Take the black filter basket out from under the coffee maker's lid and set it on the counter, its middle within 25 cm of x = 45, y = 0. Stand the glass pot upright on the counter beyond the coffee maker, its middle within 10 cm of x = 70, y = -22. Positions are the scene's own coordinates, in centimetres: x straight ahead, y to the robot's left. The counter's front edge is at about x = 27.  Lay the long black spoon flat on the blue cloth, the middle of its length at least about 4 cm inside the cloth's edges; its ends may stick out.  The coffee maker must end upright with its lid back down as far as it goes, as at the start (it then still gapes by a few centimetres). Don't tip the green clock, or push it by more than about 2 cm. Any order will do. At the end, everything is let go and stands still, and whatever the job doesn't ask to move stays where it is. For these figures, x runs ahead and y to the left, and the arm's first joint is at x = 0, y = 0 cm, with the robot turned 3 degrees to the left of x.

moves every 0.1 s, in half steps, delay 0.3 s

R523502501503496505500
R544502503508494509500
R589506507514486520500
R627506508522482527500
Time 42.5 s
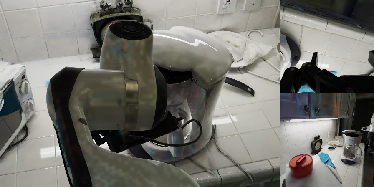C546 R482677375483599502415487448088e509606254

R660508509528476534500
R675508509535474540500
R682510517536472538500
R687510527537472537500
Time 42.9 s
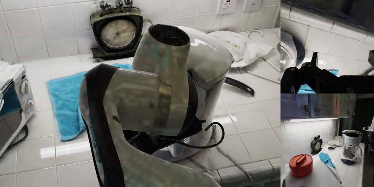C546 R494678376474596505420481443088e511607253

R685518551531472529495
R681526574523472522495
R670540602515472510486
R662548621507472501491
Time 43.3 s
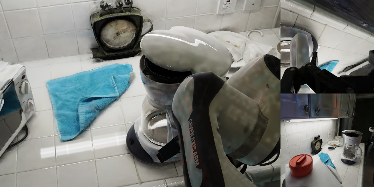C546 R520680377452586517432476431088e518612252

R650554639504476493484
R642554648500478487492
R630550656501482483485
R624548660504484483491
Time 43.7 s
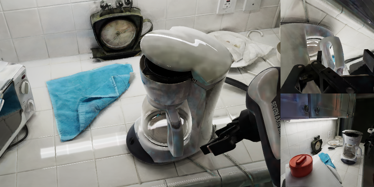C546 R543686389441578520443477421073e535611267

R616548663505486481493
R609548665507486482500
R596548675511488483500
R582550682513490488500
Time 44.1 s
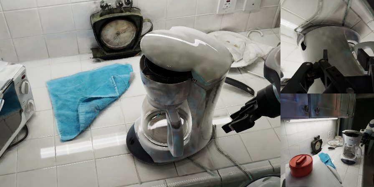C546 R559695412444581516448480417056e549612294

R574554685515490489500
R570558690515492489500
R565556680515494489500
R561552669513494490500
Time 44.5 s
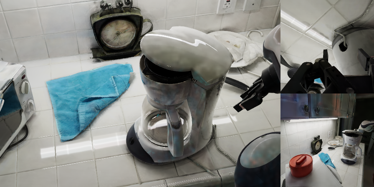C546 R571701436452586516451488414056e556622317

R552540633509494492500
R549532604508496494500
R539520562505496497500
R533510533
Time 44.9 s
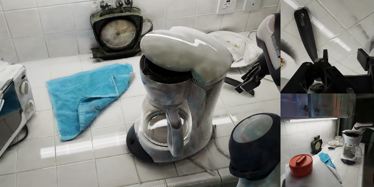C546 R578708462457588521453498412056e558636337

R527504512
R520500504
R516500503
R512502502
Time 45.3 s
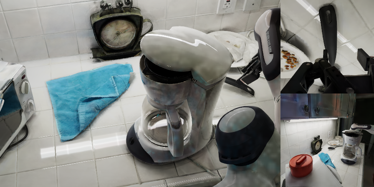C546 R581711472458588523453500412056e555646349

R507504504
R503504503
R502504501
hold
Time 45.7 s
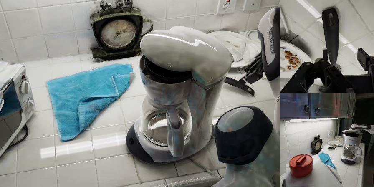C546 R583711472458588523454501411056e554647350

hold
hold
hold
hold
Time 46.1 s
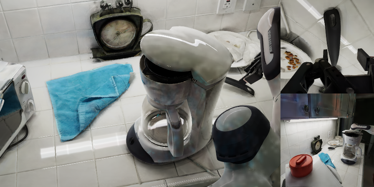C546 R583712472458588522455501411056e554648351

hold
R491524514
R483548530500496500500
R472572536500496500492
R462588542500498500492
R468580535503500500495
R479564532
R490536521
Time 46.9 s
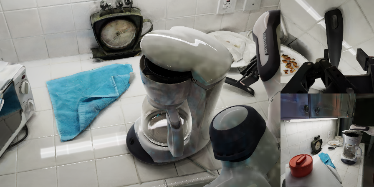C546 R580718474458588520456500410051e553651354

R498514514
R502502510504504498460
R502496510504504498460
R501498508503502500460
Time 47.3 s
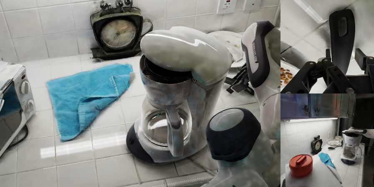C546 R576728477457588520457500410048e552656356

R502498507503502500467
R500498506503502500476
R500498506501502498476
R497500503500502500476
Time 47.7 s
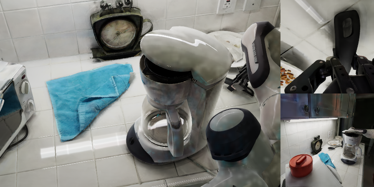C546 R576728478458588520457500410024e552656356

hold
hold
hold
hold
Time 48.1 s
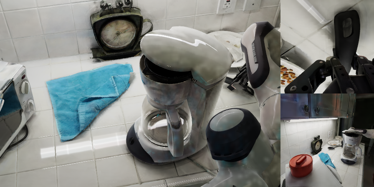C546 R576728479458588522457501410024e552656356

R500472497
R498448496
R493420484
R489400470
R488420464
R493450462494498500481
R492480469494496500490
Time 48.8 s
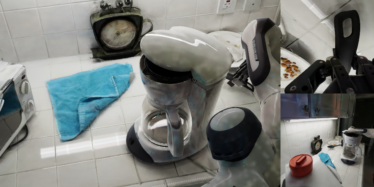C546 R576722480458588524455503411021e552654355

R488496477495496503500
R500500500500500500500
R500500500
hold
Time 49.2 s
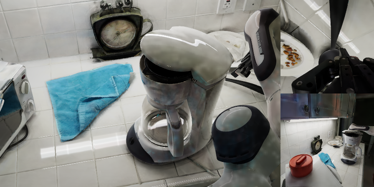C546 R576714478459588524455503411000e554648352

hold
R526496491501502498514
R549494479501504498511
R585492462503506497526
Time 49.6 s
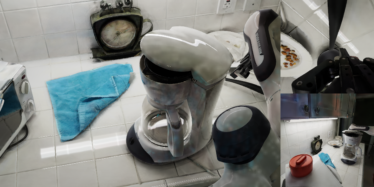C546 R576714477459588523456503410000e554648351

R609488451505508497517
R623488444507506495533
R626486444507504495523
R604490454505502497523
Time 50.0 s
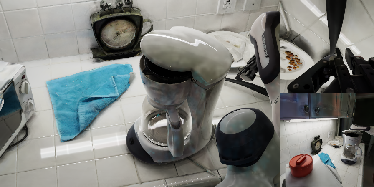C546 R582714474460588525452503412019e555648349

R582494465504500498513
R547500482503496500506
R522506495
R509508502500494500500
